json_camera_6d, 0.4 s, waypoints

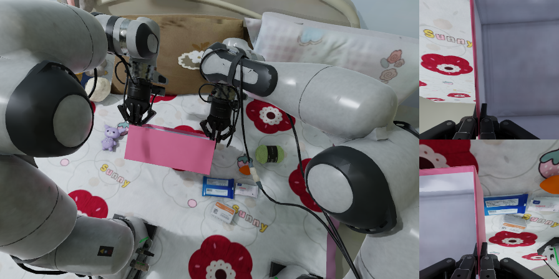R 16 22 748, -18 92 34, 98 21 -7, 5. L -260 -28 710, -19 96 18, 98 20 -5, 5. Camera 867, 0 -40 -92
{"right": {"position": [0.016, 0.022, 0.748], "rotation": [0.133, -0.324, 0.937, 0.975, 0.210, -0.065], "gripper": 0.005}, "left": {"position": [-0.260, -0.028, 0.710], "rotation": [0.085, -0.170, 0.982, 0.978, 0.202, -0.050], "gripper": 0.005}}

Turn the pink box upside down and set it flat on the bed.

{"right": {"position": [-0.070, 0.102, 0.739], "rotation": [0.070, 0.101, 0.992, 0.954, 0.283, -0.097], "gripper": 0.000}, "left": {"position": [-0.340, 0.013, 0.728], "rotation": [0.022, 0.249, 0.968, 0.957, 0.276, -0.093], "gripper": 0.000}}
